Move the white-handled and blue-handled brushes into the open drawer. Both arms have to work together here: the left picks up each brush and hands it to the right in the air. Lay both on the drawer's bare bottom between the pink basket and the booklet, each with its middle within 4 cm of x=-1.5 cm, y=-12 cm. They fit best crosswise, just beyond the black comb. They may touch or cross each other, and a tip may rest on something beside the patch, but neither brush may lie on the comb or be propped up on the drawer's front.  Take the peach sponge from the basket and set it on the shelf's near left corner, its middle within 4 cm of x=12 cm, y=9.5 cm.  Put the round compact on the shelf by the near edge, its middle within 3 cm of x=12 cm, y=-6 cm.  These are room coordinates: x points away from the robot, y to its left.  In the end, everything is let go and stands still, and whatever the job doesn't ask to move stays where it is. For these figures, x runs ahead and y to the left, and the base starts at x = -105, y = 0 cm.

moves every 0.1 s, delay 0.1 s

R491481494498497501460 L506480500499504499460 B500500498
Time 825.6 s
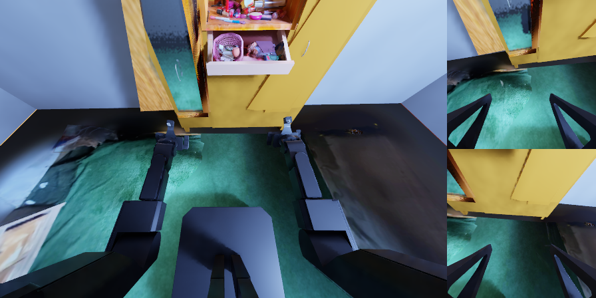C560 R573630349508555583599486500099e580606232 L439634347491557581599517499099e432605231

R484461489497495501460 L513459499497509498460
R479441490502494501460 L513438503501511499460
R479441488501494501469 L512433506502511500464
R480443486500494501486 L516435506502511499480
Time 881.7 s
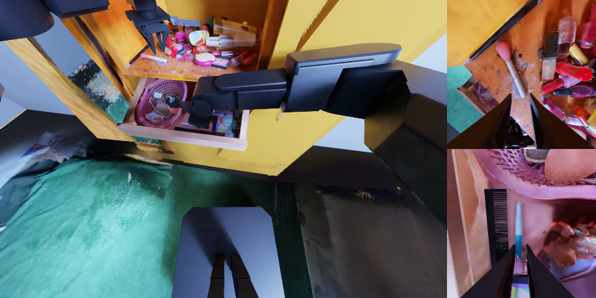C560 R478595333473594523516481597018e566530316 L444555382483598512570504571031e433495308

R502499503 L498518501e500509502
R502499503 L500519500
R502498503 L500513499
R502498504 L499510499
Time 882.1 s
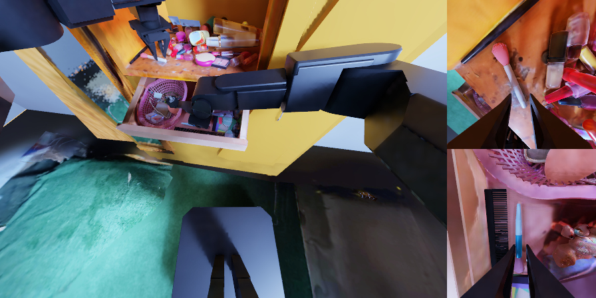C560 R478595333473594523516481597018e566530316 L443560382483598512570504571031e433497309

R502497503 L499506499
R502497504 L499505500
R502494503 L499505500500500499470
R502491503 L499505500500500499470
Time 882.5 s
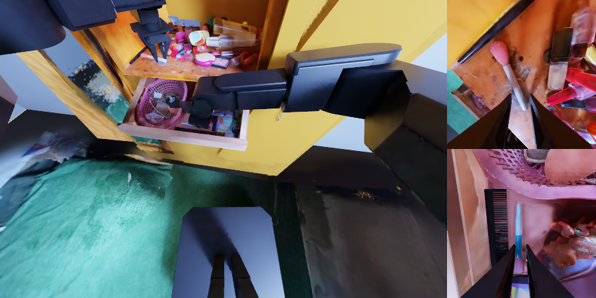C560 R478595333473594523516481597018e566530316 L443561382483598512570504571023e433498309

R501489503 L499504499499500499484
R500486503 L499504499499500500494
R501483503 L497503500500499501492
R501481503 L497503500500499500492
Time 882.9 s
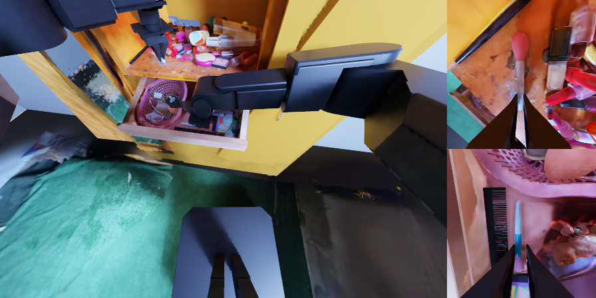C560 R479595333474594523516481597018e566530316 L443561382483598512570503571009e433498309

R501474503 L499503499499500500492
R502469502 L500503499
R506465504 L499503499
R508466505 L499502499
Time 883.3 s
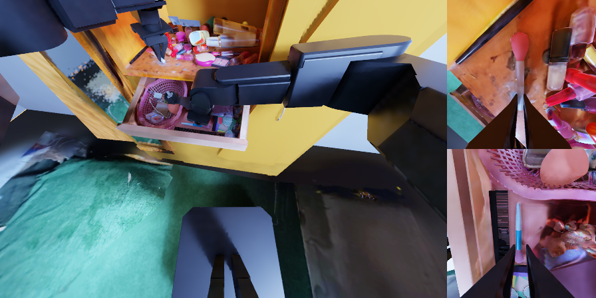C560 R479590332475594522516481597018e567527316 L443561382483598512570503571009e433498309

R507470504 L500503499
R505473502 L500502500
R505476502 L500502499
R505478503 L500502499
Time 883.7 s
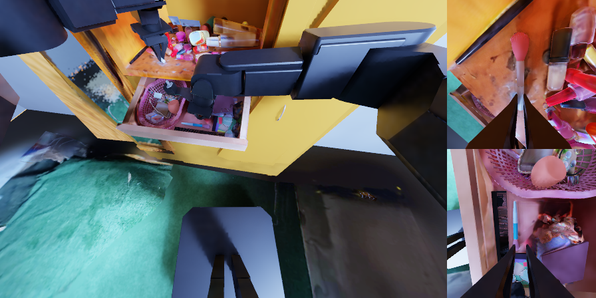C560 R481583333475594522516481597018e570523316 L443561382484598512570503571009e433498309

R504479504 L500502499
R503480502 L501502499
R504480502 L501502499
R505480503 L501502500
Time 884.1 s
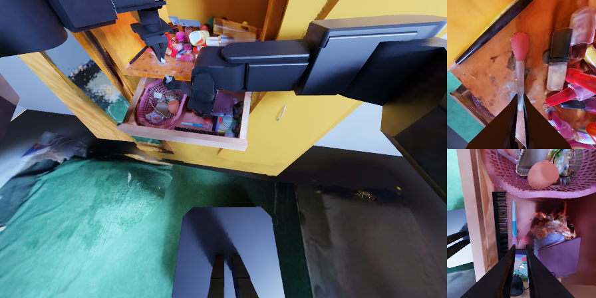C560 R482580333475594523516481597018e571521316 L443561382484598512570503571009e433498309

R504482503 L501502500
R502484503
R501487502e504487499 L500502499
R502488502e504487499
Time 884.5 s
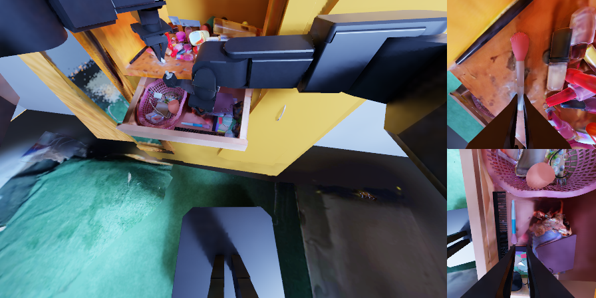C560 R482578333474594522517482597018e572520316 L443561382484598512570503571009e433499309

R503488503 L500502499
R503492501 L501502499
R502494501 L501502500
R501496501 L501502500
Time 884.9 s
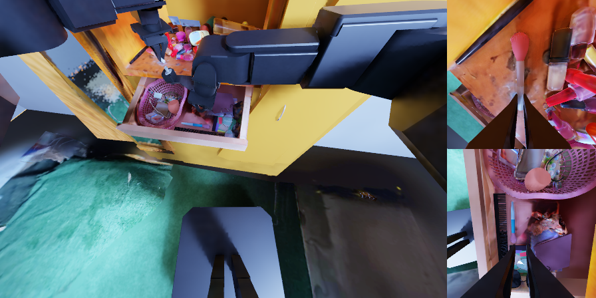C560 R483575333473593523516481597018e573517316 L443561382484598512570503571009e433499309

R501498501
L499502499
L499502499
L501502499
L501502499
R501496500499499500516 L501493500
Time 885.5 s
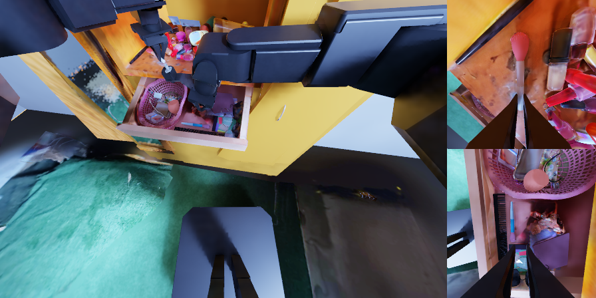C560 R483575334473593524517480597018e573516316 L443561382484598512570503571009e433498309

R502491500499498501516 L501483500
R503488503500498502510 L500476499501502501492
R503487502499497502500 L499471499503504503492
R501486502499497502500 L501470494505509505492
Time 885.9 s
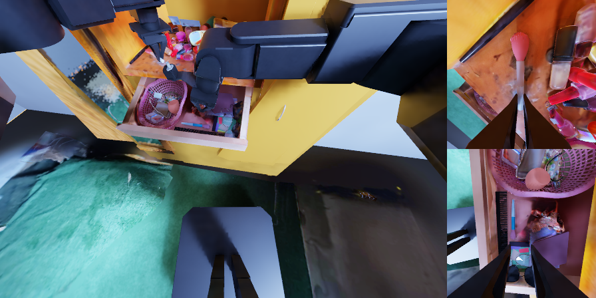C560 R485573333472594521513482598033e575515315 L443560381484598510571505571009e432497309

R500485504500498502500 L498475488505512508492
R501485504499498502500 L497483481504515509492
R501486504499498502500 L500485479504517510492
R502485506500499502500 L502485476504518510492
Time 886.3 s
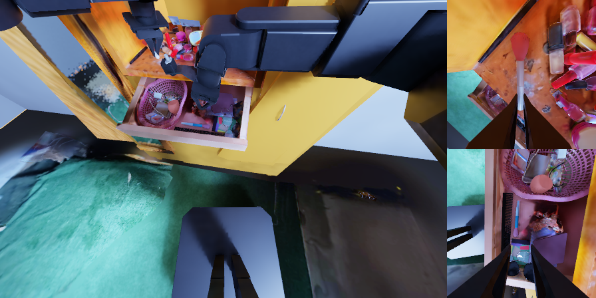C560 R485569332470594517507485599033e577512315 L442555376476596517580510559009e426492305

R502486506500499502500 L502485477505518510492
R502486506500499503500 L502486476504518510492
R502486506499499503500e505489498 L501486476504518510492
R503486507499499502500e504488498 L501486477505518510492
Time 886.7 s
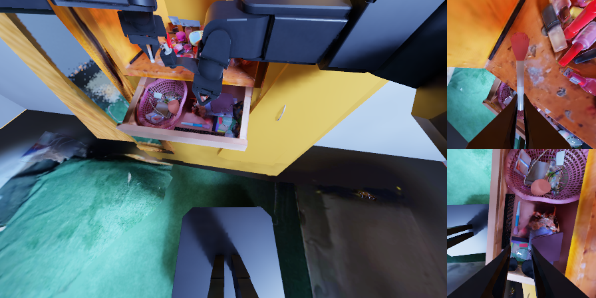C560 R486564331467593514503487599033e579510314 L442553368468591528590520540009e418488299

R504485509501499501500 L500487477504518510492
R504490506499499501500 L501489478504518510492
R503490505499499501500 L501489479504517510492
R502486507500499502500 L502491481504517510492
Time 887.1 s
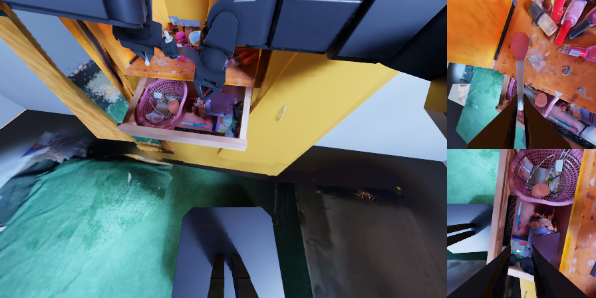C560 R487560332465593511499488599033e581507313 L442551360464584540593531519009e413483294

R501484506499498503500 L501492483504517510492
R502485507499499502500 L502494484503516509492
R503486508500499502500 L501494486504516510492e488497490
R502485506500499502500 L502494487504516510492e487500490
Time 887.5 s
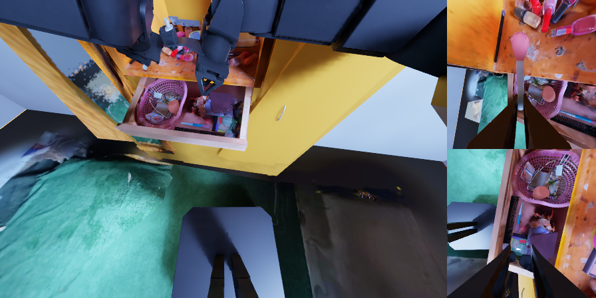C560 R488556332464593508494490599033e582505313 L443550355463576554590544499009e410480291

R502485506499499502500 L502501483501515508492
R502485506500498503500 L502501485502516510492
R502485507500499503500 L502498486503516510492e488500490
R503486507499499502500e503490497 L501493488505516509492e484503488
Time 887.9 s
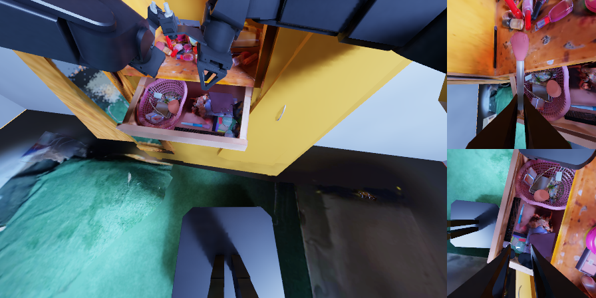C560 R489552332462592504490491599033e583503312 L444551351467568565579557480009e407481289

R502485507499499502500e501489497 L499500485502514507492
R503486508500500501500 L502502485502515510492
R503491506499499501500 L503499486503515510492e486504489
R498493506 L502494488504516509492e478509484
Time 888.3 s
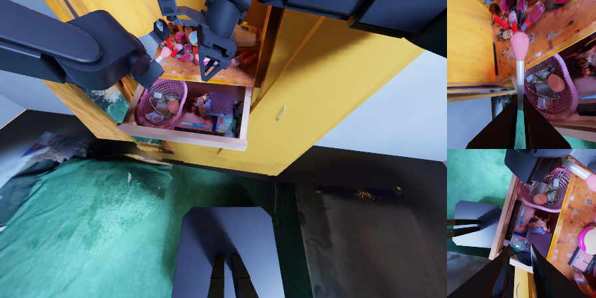C560 R490547332460592501486493599033e584500311 L446552347474560575564569466009e403482286

R494493508500500502500 L497501486502513507492
R487495506 L502500487503514508492
R481498506500499501500 L506500487502515509492
R472501504 L506503486502514508492
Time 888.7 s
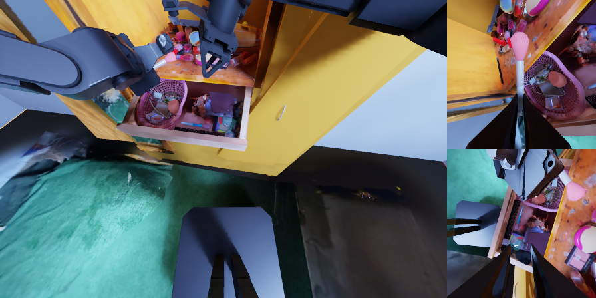C560 R489546334460591501486493599033e582499312 L447551344484553583545579458009e396486281

R468503505 L507503486502514508492e484513488
R470506505 L511504486501514508492e487513491
R474508506 L511500490503511505492
R478508505 L513495493504509504492
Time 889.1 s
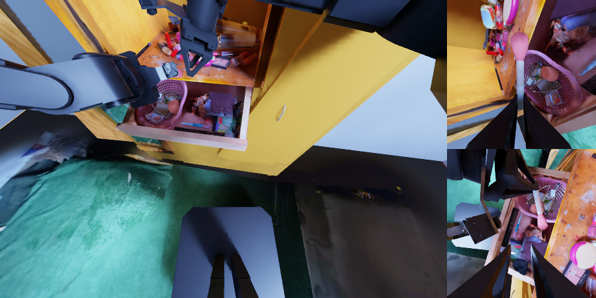C560 R479546335459591500484493598033e574499314 L450555339494550586524584452009e391491278

R486507504 L509497494501506502492
R488506503 L508498495501505502492e490514494
R488507503 L507498495501505503492e488518493
R486508502 L506496497502504500492
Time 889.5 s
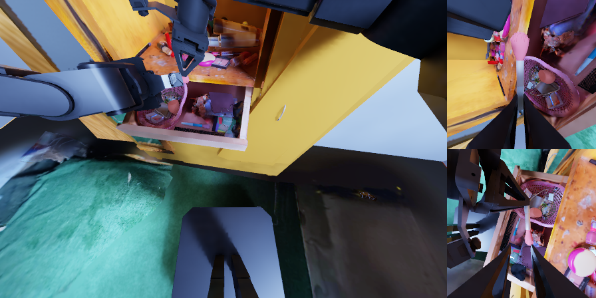C560 R475546336458591500485493599033e569500314 L454557337500549587514586451009e389494278

R487508501 L506492498503504501492
R488508501 L508492497503505501492e493509494
R488508502 L508493496502505502492e491513493
R488508501 L505495496502503500492
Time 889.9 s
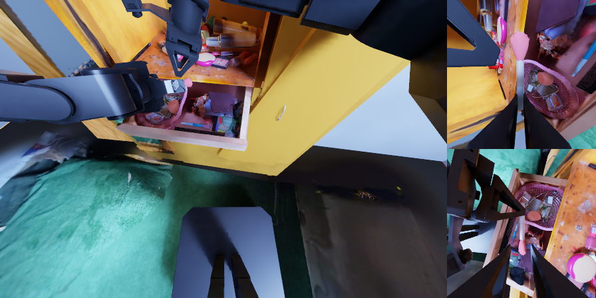C560 R472547337458591500485493599033e566500315 L456557336504548587509587451009e387498277

R491508501 L504491499503503500492
R494507501 L503493499
R496506500 L501492499e496504495
R496506500 L501492500e496504495
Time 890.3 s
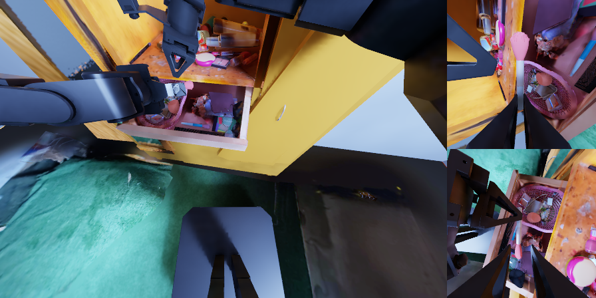C560 R470547337458591500485493599033e564501315 L456557336505548588506587452009e386501276

R495506499 L501493500
R495506499 L501493500
R496505499 L501494499
R498502500 L500494500
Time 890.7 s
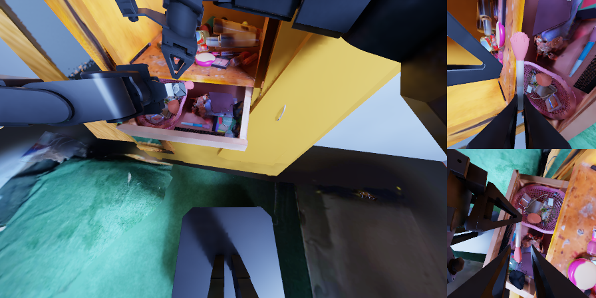C560 R469549337458591500484493599033e563501315 L457557335506548588507587452009e385502275

L500496501
L500497501
L501498501
hold
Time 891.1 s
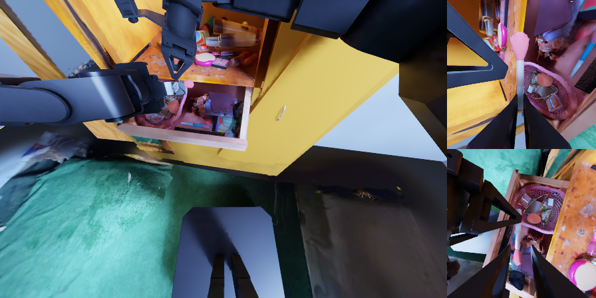C560 R469549337458591500485493599033e563501315 L457556335506547588507588452009e385502275

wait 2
R498507499
R495512498
R494515496
R495513496
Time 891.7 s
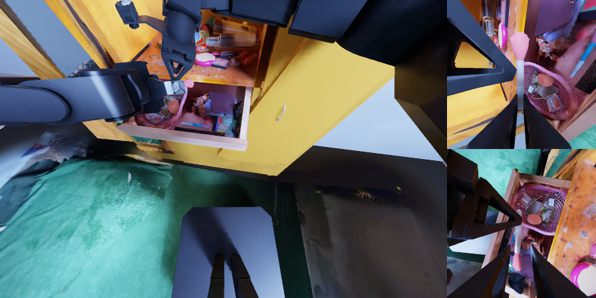C560 R468552337458591500484493599033e562503315 L457556335506547588507588453009e385502275

R496509498
R498505498
R497504498
R497506498
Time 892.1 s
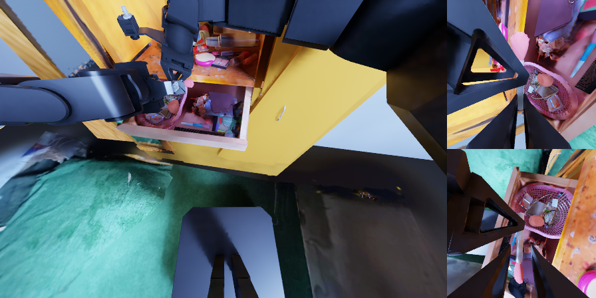C560 R466555336458591500484493598033e560505316 L457556335506547588507588453009e385502275

R497507498
R497508498
R498505499
R499503499
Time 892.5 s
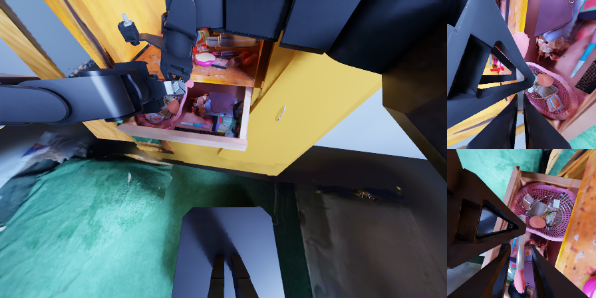C560 R465557336458591500484493598033e560506316 L457556335506547588507588453009e385502275

hold
R500500500499500501467
R500500500499500501467
R501500500500500500481
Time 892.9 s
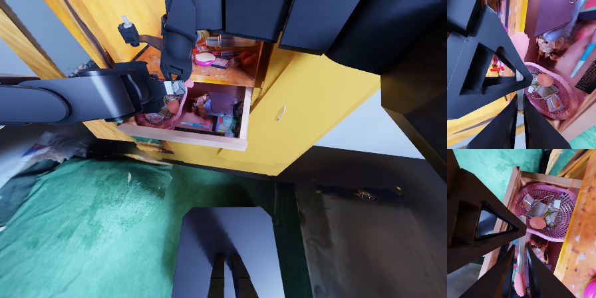C560 R465558336458591500484493599016e559506316 L457556335506547588507588453009e385502275

R501500500500500500488
R501500499500500500488
R501500499500500500488
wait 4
L500500500500500500528
L500500500500500500528
L500500500500500500522
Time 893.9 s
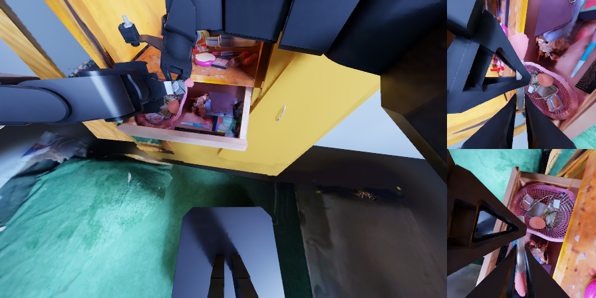C560 R465558336458591500485493599013e559507316 L457556335506547588507588453023e385502275

hold
hold
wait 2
R508511499 L497495490
R517522498 L493490481
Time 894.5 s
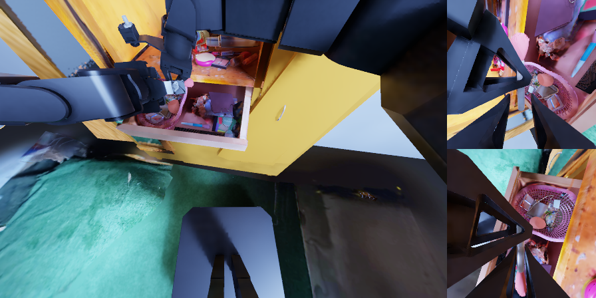C560 R465558335458591500484493598013e560507316 L457555335506547588507588453035e384502274

R524532501501505499490 L489489481497498496518
R526534505502509497490 L488491487495497493518e484504473
R519530502504511497490 L486492500493496491510e486504475
R514527504506514496490 L483498506489494487500
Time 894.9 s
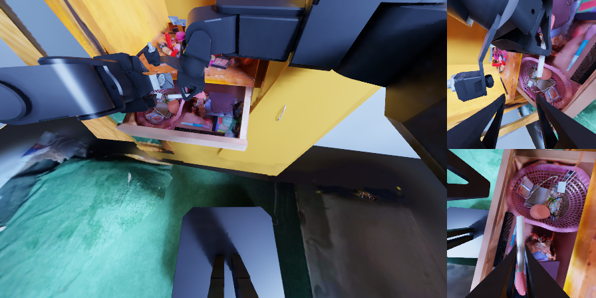C560 R472569337460591508494489599013e566512316 L453551330507551586513585449052e380501266

R511528500504511497490 L479499514489492487500
R510530501504509497490e505524500 L475495518490490487500
R508529502502507498490e503525500 L475493519491491487500
R503528499499504500490 L475495518490491487500
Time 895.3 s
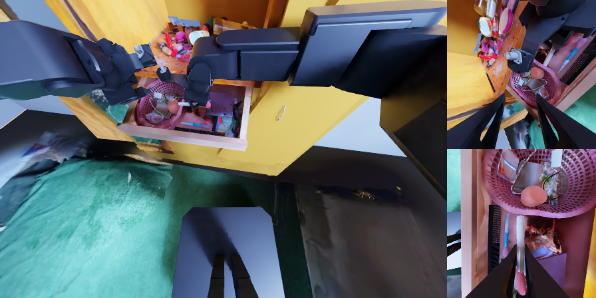C560 R476580339467592521510481598013e568519316 L448551332512564576533569436052e377501259

R501522503 L473495519489490488500
R500520503 L476495517490491488500
R500515503 L481495514495493492500
R499511504 L483497511496494494500
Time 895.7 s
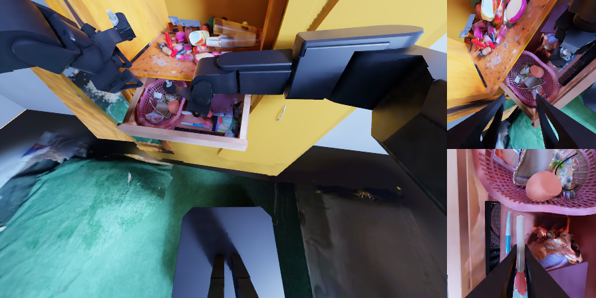C560 R476588338467592521511482598013e567524316 L441550337517572567549552431052e375500255

R497508505 L487499508494495493500
R496508503 L486498509495495494500
R496508502 L487498509496496494500
R497507502 L489499507497496495500
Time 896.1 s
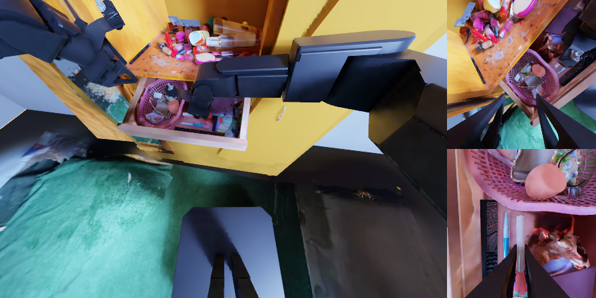C560 R476590339467592521512482598013e566526316 L438549340521576562556543429052e375500254

R496507503 L491499505499496498500
R495508502 L495500501
R495509502 L497500500
R496507502 L497500500
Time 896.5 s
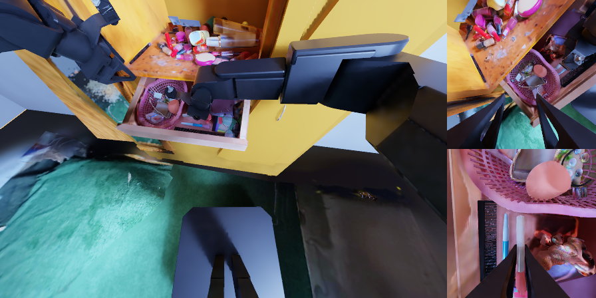C560 R475592339467592521512482598013e565527316 L436549341521576562559541430052e375500254

R498505503 L498500500
R498503502 L498501500
R498502502
R498502501
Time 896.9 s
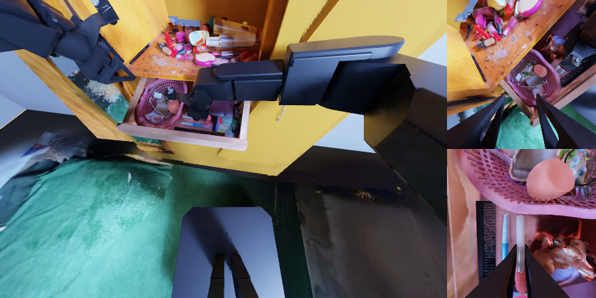C560 R475593339467592521512482598013e565528316 L436549341521576562559540430052e375500254

R498502501501500500514
R499502501501500500508
R499502500500500500506
hold
hold
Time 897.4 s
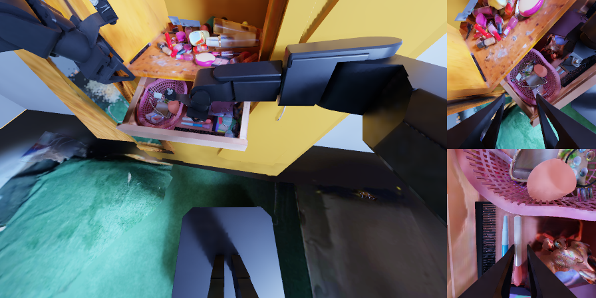C560 R474594339467592522512481598020e564528316 L435549341521576562560540431052e375500253

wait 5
R501498501 L502501500497499497500
R501496503 L503502500495498495500
R501491503 L503502503496498496500
R500486504 L504502502496498495500
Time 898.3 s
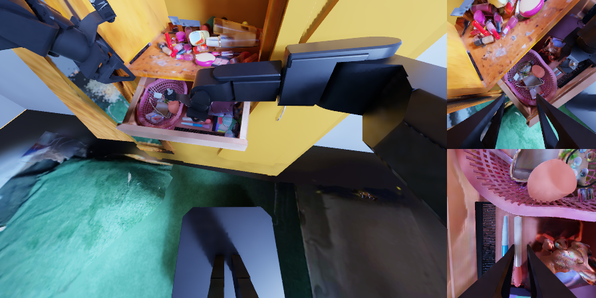C560 R474594339467592522512481598020e564528316 L436549341524577559564534431052e375500254

R501479503 L506502502495498495500
R502472502 L507504502495499495500
R505463502 L507504503496499496500
R509457499 L506506501495499496500
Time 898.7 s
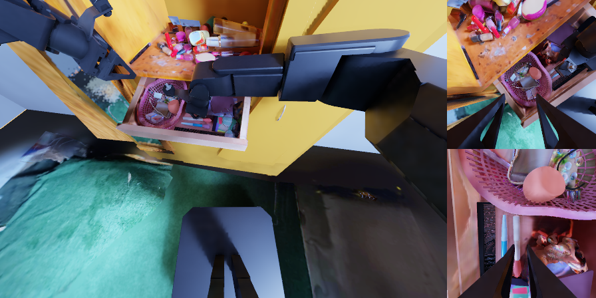C560 R475589340469593521512481598020e565525316 L436549341528578555569524432052e375500254

R512462502 L506505501496500497500
R513462503501504503540e520489498 L506505501496500497500
R512461500500506503540e520491497 L507504501496499497500
R510461498500505505540 L506505501497499497500
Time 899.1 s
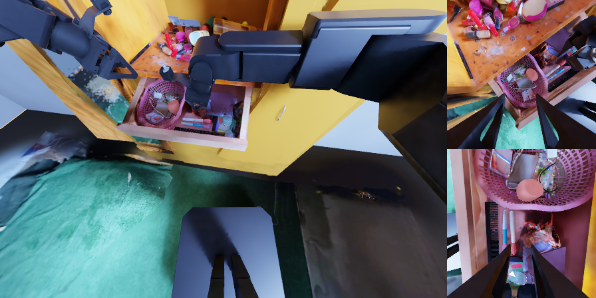C560 R478576340469592523515481597043e570519316 L437549342531579552572516433052e376500255

R512460501502508505534 L507505501496500497500
R513457503502512506522 L506506501495499496500
R511462501501509506509 L506504502497500497500
R510464505501510506500 L507505501496500497500
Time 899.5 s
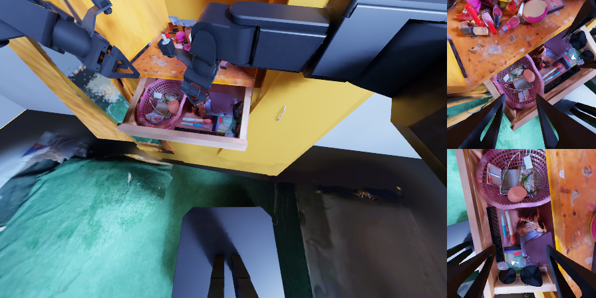C560 R482563341467590528530482594085e575516315 L438550342535580549575509434052e376500256

R511464511501515506500 L508505500494499495500
R510468520502516507500 L508507502495499496500
R507473526502515508500e504484498 L508510502495498496500
R507481533502517507500e499488499 L510514502496499496500
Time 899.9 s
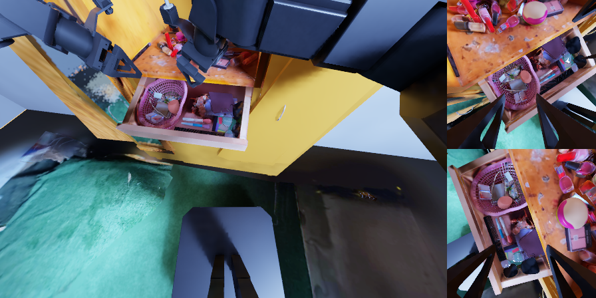C560 R484553345466587535549484586086e577512315 L440551342539580545577499436052e376500258

R509483539502518505500 L512517502497500498500
R506488539502518506500 L514523502497500499500
R501488535501517507500 L516527502497501499500
R498490520501509504500 L512521499497502500500
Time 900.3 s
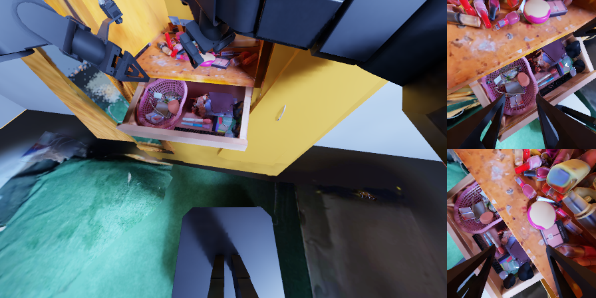C560 R487549360470584546571488570086e575510315 L443556344541579545578494438052e378502261

R500493519500509504500 L511521500e504511512
R501494521501511505500 L510524502e504512512
R500495522501510505500 L513525501
R499497511500505503500 L510512501
